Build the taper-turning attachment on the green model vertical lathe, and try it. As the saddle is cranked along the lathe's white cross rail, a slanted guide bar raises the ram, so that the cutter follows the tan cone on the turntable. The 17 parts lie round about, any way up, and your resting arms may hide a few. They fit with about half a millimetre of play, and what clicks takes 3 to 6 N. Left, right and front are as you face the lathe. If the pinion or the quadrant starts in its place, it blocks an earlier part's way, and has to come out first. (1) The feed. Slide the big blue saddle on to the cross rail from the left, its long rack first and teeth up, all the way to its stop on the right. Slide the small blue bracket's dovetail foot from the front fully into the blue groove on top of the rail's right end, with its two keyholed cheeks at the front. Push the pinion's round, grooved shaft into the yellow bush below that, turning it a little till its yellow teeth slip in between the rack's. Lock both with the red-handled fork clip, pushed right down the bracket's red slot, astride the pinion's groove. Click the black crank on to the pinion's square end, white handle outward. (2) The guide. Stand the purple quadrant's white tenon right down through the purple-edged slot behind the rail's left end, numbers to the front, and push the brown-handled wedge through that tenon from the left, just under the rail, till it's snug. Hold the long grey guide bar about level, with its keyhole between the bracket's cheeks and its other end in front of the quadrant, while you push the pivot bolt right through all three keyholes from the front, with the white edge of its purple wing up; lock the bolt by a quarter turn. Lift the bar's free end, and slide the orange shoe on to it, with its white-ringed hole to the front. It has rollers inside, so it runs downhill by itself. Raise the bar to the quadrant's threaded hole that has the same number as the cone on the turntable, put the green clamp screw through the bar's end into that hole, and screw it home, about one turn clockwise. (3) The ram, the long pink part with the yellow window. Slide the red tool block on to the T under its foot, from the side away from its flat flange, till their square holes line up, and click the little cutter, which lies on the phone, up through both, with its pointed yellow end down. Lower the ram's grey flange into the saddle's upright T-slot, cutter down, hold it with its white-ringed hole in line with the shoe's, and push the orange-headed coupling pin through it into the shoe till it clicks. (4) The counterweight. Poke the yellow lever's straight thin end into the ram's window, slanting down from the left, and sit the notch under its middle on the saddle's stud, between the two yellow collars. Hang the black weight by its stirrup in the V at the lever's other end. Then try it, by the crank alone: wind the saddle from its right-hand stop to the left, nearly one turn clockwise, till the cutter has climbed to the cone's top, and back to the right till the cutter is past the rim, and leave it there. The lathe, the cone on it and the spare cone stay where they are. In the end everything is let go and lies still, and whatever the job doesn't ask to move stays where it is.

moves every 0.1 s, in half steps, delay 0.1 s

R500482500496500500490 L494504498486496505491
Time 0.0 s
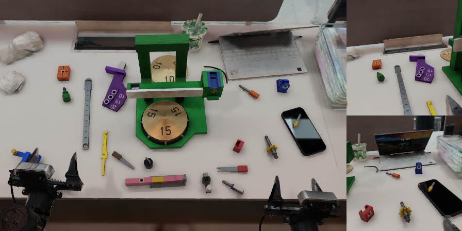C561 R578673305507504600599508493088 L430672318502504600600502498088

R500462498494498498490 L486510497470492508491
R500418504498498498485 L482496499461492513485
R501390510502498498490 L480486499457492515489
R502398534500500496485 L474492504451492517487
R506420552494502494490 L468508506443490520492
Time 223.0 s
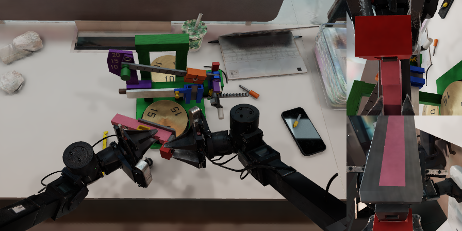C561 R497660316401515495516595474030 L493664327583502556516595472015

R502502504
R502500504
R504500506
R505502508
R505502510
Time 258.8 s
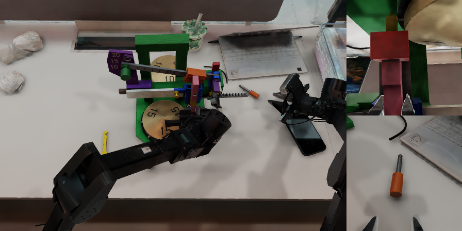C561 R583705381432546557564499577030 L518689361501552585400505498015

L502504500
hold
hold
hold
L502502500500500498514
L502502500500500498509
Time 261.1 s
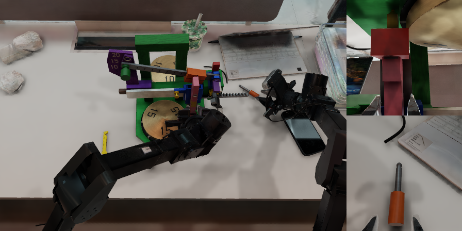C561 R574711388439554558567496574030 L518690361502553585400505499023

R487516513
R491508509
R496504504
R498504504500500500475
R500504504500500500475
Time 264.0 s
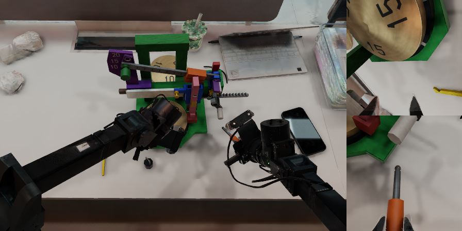C561 R543690332474571565588490547015 L478689344488582556481553417026

R444442448527546510490 L442516476483428457500
R447430461535550518490 L446516474483426459500
R442420502536544524490 L452516473481426463500
R436416536536538528490 L454514473482424465500
R444428564530530524490 L458514475482424467500
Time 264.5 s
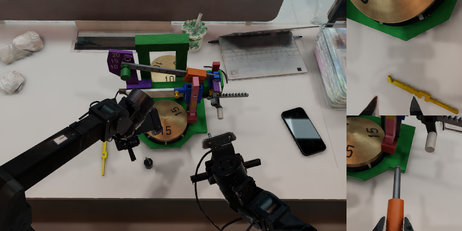C561 R528677326491554584598491517015 L465692338486592537545539420026

R455444573523526518490 L462514476484422467500
R464462567517518513490 L465516480484422469500
R468470556515512511490 L467516484484422473500
R481476545511508509490 L471518492484424477500
R495478538508506505490 L474522498483428479500
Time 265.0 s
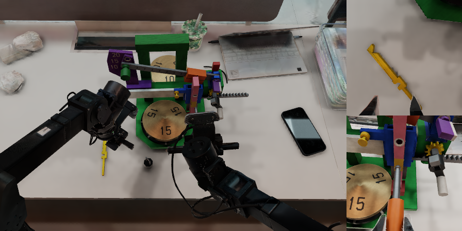C561 R519672338497545589600497506015 L456695335488597520587520456026

R502480524506506504490 L480522501483438481500
R501482512506502504490 L484518503487446485500
R500484506504502504490 L486516503489456489500
R500484506504502504490 L488512501489462489500
R500486504 L490508501491472491500
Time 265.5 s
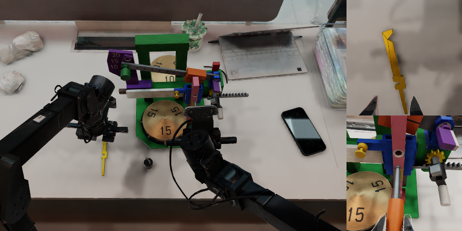C561 R519671342498544590600498503015 L450700336492600505600508500026

R500486504 L494506500493480492500
R500486504 L498504500496490496500
R500488504
R500492502 L504500498
R500494500 L504500498
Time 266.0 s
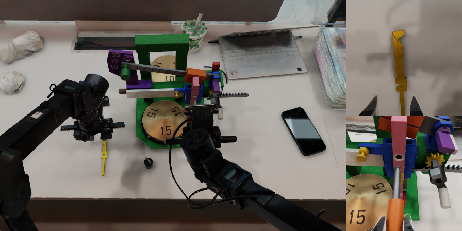C561 R519670342498543590600498503015 L448701337494600503599506509026

R500496500 L504500498
hold
hold
hold
hold
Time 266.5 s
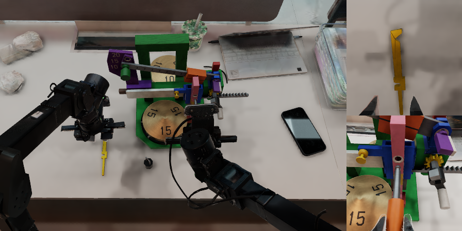C561 R519669342498543590600499503015 L449701336495600502599505509026

R500494500496500500490
R500488502492502501490
R500494500494500498490
R502506498
R502512496
R502510496
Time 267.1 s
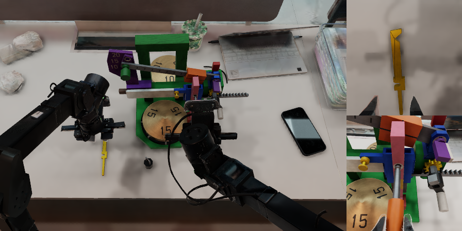C561 R519667343499544590600500502015 L449701336495600502599505509026

R502510496
R500508498
R500506498
hold
hold
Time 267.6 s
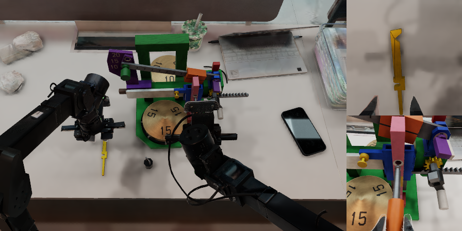C561 R519668342499545589600499502015 L449701336495600502599505509026

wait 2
R500500502
R500498504498500500490
R500498504
R498498504
R498500504
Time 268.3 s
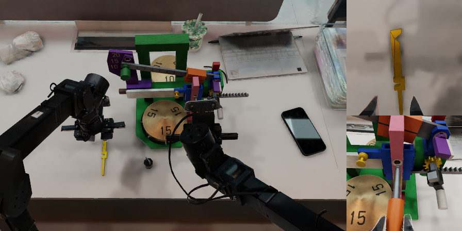C561 R519668343498546589600499502015 L449701336495600502599505509026

R498500506
R498500506
R496498506
R496498506
R498498506
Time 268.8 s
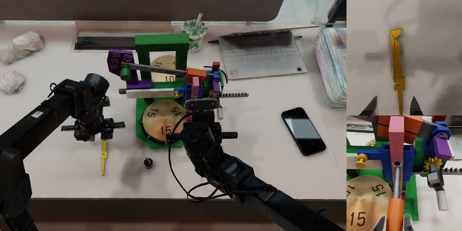C561 R519668344498546589600499502015 L449701336495600502599505509026

R499500508
R499500508
R497500510
R497496510
R499496512
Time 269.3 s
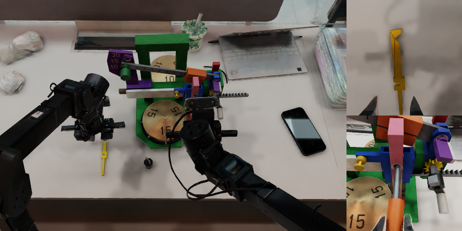C561 R519668345498546589600499502015 L449701336495600502599505509026

R499494516
R501494514502504500490
R501494514
R501494518
R501494516
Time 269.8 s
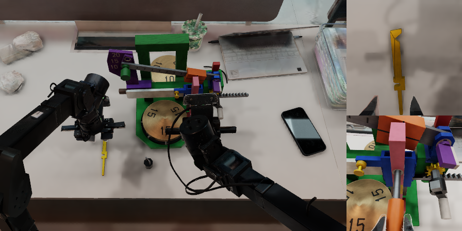C561 R519668348499546589600499502015 L449701336495600502599505509026

R501496514
R499498516500500500490
R499498516
R499498510
R500498504
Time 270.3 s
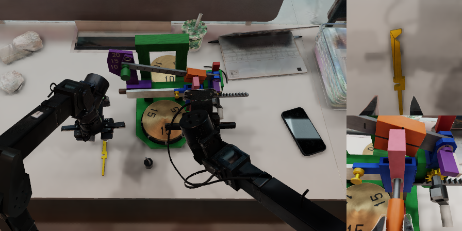C561 R519668350499547588600499502015 L449701336495600502599505509026

hold
R500498504
hold
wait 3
R500486502
R500476502
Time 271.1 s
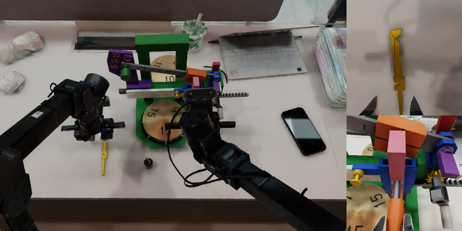C561 R519668350499547588600498502015 L449701336495600502599505509026

R502466502
R502460502
R502460502
R502460502506502504490
R502468502506502504490
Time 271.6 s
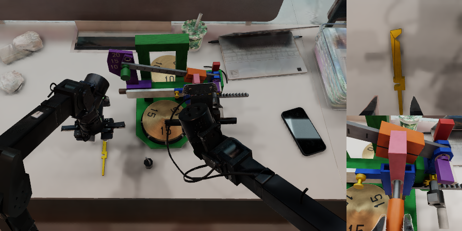C561 R519664350499549587600497503015 L449701336495600502599505509026

R502476502506502504490
R502480502504502504490
R502480502504502504490
R502480502506502504490
R500480502506502504490
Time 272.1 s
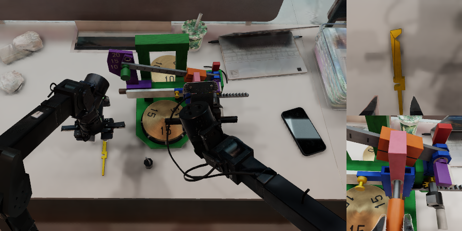C561 R519663350499549587600497503015 L449701336495600502599505509026

R500482502506502502490
R500488502
R500492502
R500494502
R500494502
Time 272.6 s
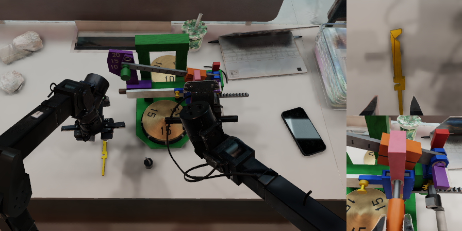C561 R519661351499547588600498502015 L449701336495600502599505509026

hold
hold
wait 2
R500502502
R500502504
R500502506
